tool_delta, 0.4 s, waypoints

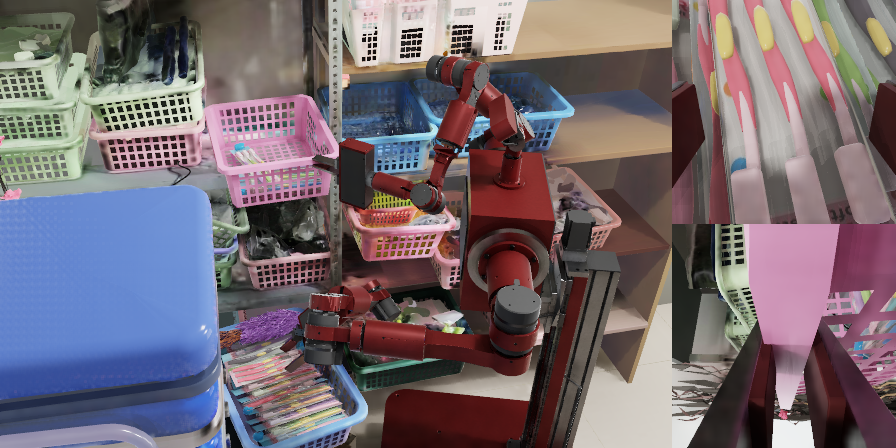R -42 889 1571, -84 0 55, 1 100 0, 11. L -123 1352 1362, -73 67 -16, -23 -2 97, 66. Camera 2012, 0 56 83, 100 0 0

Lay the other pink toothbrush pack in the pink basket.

R500500500500500500489 L499498501502500501454
